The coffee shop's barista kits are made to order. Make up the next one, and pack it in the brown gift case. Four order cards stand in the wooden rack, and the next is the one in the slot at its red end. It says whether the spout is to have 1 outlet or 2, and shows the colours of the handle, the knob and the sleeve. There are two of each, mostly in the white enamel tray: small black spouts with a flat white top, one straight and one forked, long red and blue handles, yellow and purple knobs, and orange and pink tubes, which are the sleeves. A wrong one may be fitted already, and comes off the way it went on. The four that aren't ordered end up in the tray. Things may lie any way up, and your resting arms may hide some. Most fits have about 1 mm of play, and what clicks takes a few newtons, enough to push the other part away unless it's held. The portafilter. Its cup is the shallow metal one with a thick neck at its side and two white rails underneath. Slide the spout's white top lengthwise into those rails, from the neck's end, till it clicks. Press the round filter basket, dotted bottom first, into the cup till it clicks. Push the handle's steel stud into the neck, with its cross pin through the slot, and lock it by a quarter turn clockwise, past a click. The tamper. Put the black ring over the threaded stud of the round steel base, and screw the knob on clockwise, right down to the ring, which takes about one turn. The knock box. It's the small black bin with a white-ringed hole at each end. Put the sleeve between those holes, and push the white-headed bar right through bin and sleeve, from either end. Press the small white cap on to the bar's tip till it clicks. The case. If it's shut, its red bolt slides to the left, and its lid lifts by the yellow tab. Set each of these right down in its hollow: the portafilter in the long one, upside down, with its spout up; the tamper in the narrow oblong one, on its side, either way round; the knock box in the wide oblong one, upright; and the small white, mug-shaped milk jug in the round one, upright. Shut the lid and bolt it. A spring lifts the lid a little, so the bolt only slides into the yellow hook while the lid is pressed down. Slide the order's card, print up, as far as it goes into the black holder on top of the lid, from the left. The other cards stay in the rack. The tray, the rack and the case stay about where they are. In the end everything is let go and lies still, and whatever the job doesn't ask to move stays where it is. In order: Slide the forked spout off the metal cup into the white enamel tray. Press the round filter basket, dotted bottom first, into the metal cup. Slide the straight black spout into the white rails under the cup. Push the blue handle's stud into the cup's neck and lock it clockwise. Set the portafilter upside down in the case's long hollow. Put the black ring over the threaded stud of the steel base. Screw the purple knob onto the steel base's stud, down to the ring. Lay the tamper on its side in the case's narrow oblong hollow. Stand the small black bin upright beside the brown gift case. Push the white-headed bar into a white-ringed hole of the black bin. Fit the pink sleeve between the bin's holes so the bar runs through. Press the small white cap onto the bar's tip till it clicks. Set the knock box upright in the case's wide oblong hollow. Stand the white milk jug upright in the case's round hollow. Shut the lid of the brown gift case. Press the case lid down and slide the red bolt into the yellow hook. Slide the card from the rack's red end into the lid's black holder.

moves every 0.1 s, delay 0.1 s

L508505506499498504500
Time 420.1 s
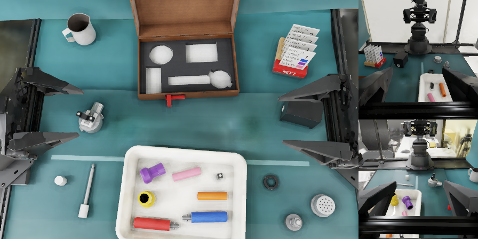C573 R536625289400502502502501600069 L452623293600500500500499400070

L516509512499495508500
L519526517495493519500
L518538517491493527500
L511544515488493531500
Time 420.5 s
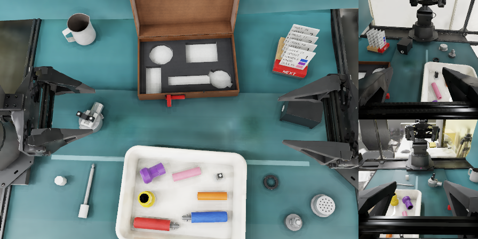C573 R536625289400502502502501600069 L457634297597522506507494400070

L504543513487493531500
L497540514486490531500
L492541516486487531500
L488538518486484530500
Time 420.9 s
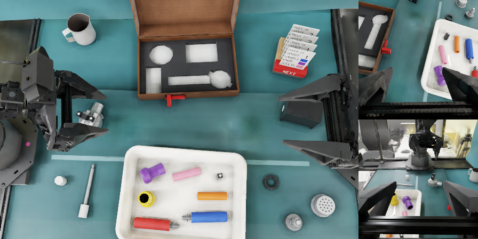C573 R536625289400502502502501600069 L455652302579561509525482405070

L486535519485482529500
L485528515484481526500
L484523510484481524500
L482518508485479522500
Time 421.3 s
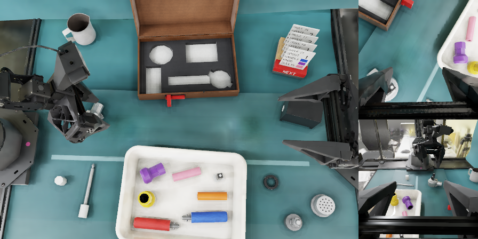C573 R536625289400502502502501600069 L448665307550586508553478418070

L480516509486477523500
L479513509488475523500
L477512508489475524500
L467518502491477526500
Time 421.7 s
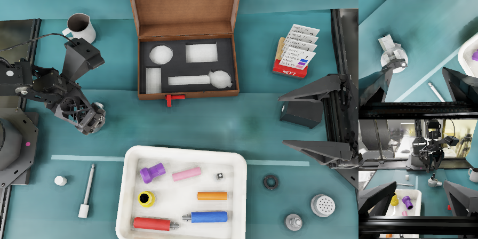C573 R536625289400502502502501600069 L440673309519598503581486443070

L458524498492478528500
L476517499496485516500
L495509502500491503500
L502503502502496498500
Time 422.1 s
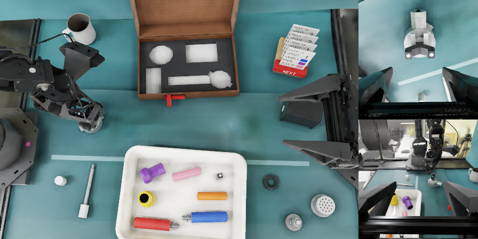C573 R536625289400502502502501600069 L432679308498600498592501461070

hold
L498500501
L498499500
L497499500
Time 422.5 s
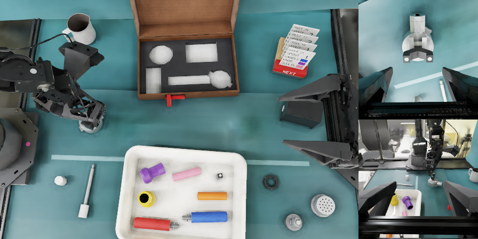C573 R536625289400502502502501600069 L432679309500600499593500463070

L498499499
hold
hold
hold
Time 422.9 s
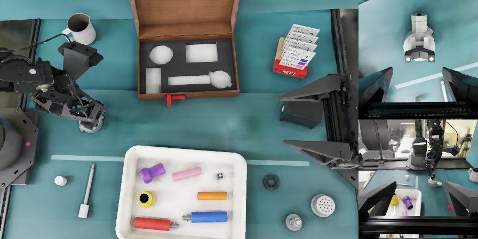C573 R536625289400502502502501600069 L432679309499600499593500463070

hold
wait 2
L493512498498500505500
L486523496497500509500
L489532498497500508500
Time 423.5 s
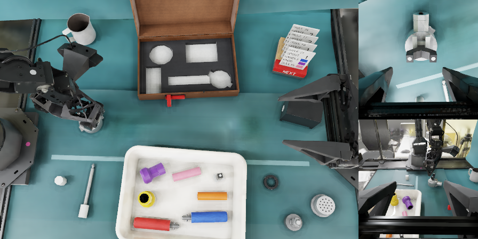C573 R536625289400502502502501600069 L429682308495600498593504463070

L496536500499500504500
L503532502500500499500
L506527503501500497500
L508520504501500496500
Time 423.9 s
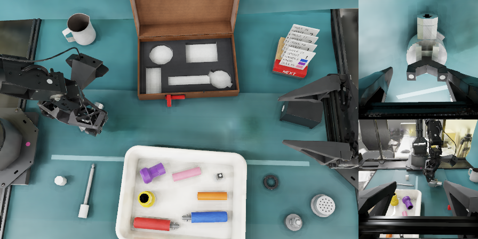C573 R536625289400502502502501600069 L430693308494600498593505463069

L507515503501500496500
L506508503501500496500
L504504502
L502503502
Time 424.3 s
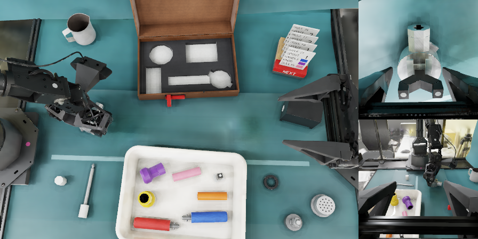C573 R536625289400502502502501600069 L433696309499600499593500463069

L500503501
L499502501
hold
L499501501500500500460
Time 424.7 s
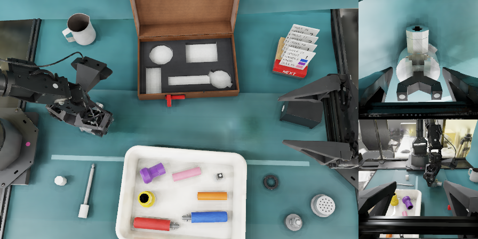C573 R536625289400502502502501600069 L433696309499600499593500463069

L499501501500500500460
L499501501500500500460
L499501501500500500460
L499501501500499500460
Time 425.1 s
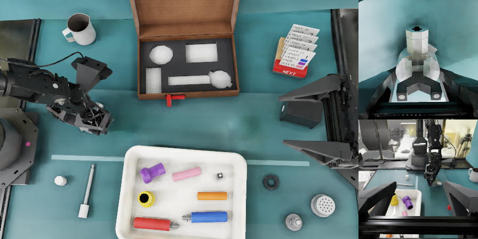C573 R536625289400502502502501600069 L433696309500600499593500463054

L499501501500499500460
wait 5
R490485506500502500500 L511484504501499494490
R481470511500504500500 L522468508503499487490
R475482519498506487500 L508470502497496495490
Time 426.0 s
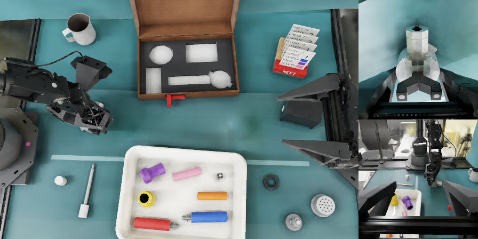C573 R533622290400503503503501600069 L434693310504600500593497463054

R474502523496507473500 L491481494491493507490
R481521527490509465500 L490487473478490509490
R488526529484510464500 L500486456469488504490
R489515528475513475500 L515479449464486497490
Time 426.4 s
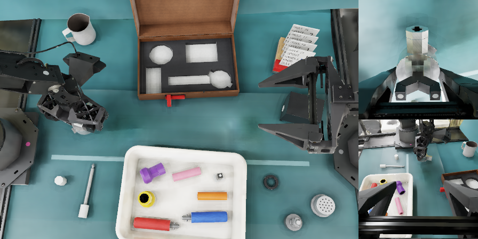C573 R527628298409541510515508599069 L430688302497598478596497473054

R487502525470515485500 L524473449462486494490
R482490523466516494473 L534464456463485489490
R478486523465517498473 L539458462463485486490
R476482525464517501484 L543454471464485483490
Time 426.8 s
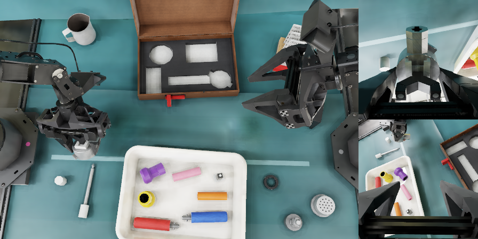C573 R522629306419558506536542584045 L438678285513578439598480494054

R475481525464516503500 L545454478465485482490
R474484518464513503500 L548455488467484480490
R474488510463511504500 L550457495469483479490
R471493500463508505500 L551458510473479476490
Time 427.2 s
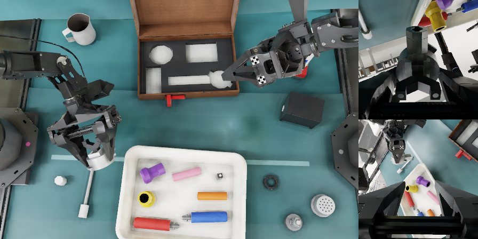C573 R513627312418557494548573549043 L453665279539543419590462523054

R469498495462508506500 L551458521475476474490
R468503495463509507500 L547462536480473473490
R468506497464511508500 L543465544483470473490
R469509507466516508500 L537471554488468475490
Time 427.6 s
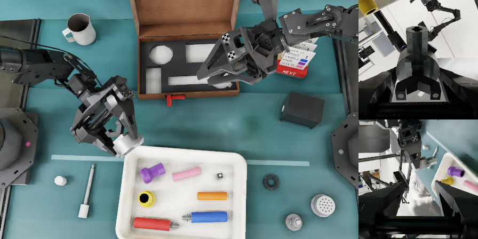C573 R501630310414546479546589505043 L470653289571507430562446557054

R471514513467519508500 L531474561491466476490
R476522520469522505500 L523479568494464478490
R481527523470523503500 L517483572496463480490
R486534525471524501500 L508479566500465481490
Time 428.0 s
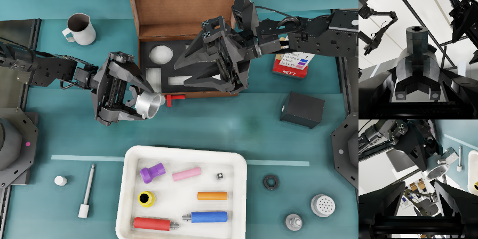C573 R492639318407534488536583458043 L479648311592483465518440578054

R490538525472525500500 L502472558503468481490
R495521526476524502500 L500477535503480487490
R498503526480523505500 L499486516501491493490
R500491516489514505500 L499491505501497496490
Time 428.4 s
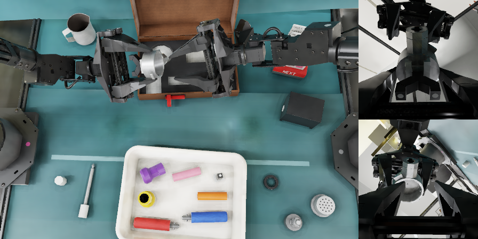C573 R490649329406533508517565426043 L480643325595471490489437577054

R500492505496506503500 L499492502501499496490
R500493498 L499492500501500496490
R500492495 L499492501501500497490
R500492495501498502500 L500494501
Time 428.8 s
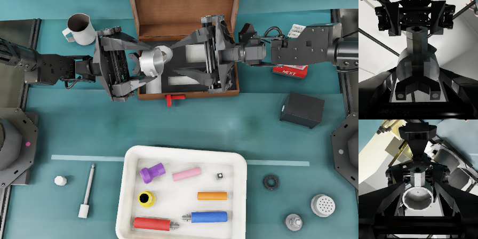C573 R490649331406533512511561422043 L480642325595469490488437577054

R500492495501498502500 L500495501
R499492496501498502500 L500495501
R500492497 L500495500
R500493499 L500496501
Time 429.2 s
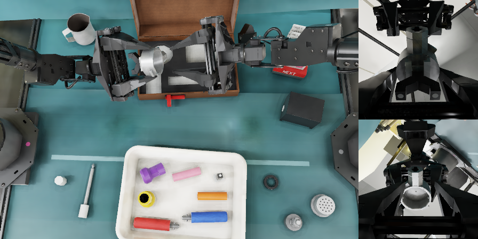C573 R490649330406532511512562423043 L480642325595469490487437577054

R500495500 L500496501
R500497500 L500496501
R500498500 L500498500
hold
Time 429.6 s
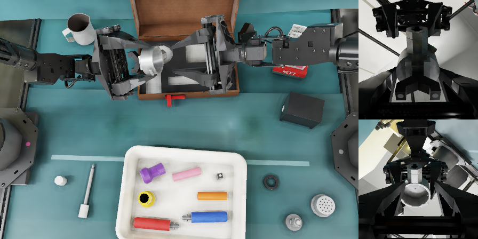C573 R490648330406531511512562423043 L480641326594469491487437576054

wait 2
R490507508
R480515515499501499500
R475514512500499499500
R475506505501497500500
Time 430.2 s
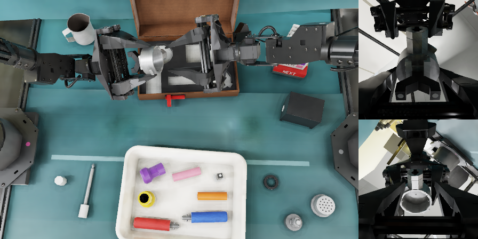C573 R485650332406532510512562422043 L480641326594468490487437576054

R481499502
R486497499501499501500
R491499500
R495502503
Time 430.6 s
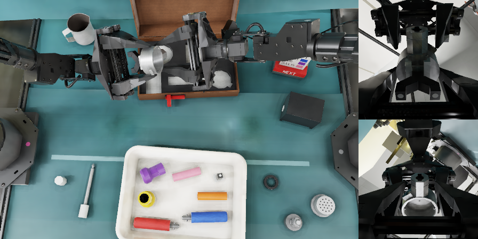C573 R481648332405530509513562423043 L480641326594468490487437576054

R496504503
R497504503
R497503503
R497503503
R497503503501501499460
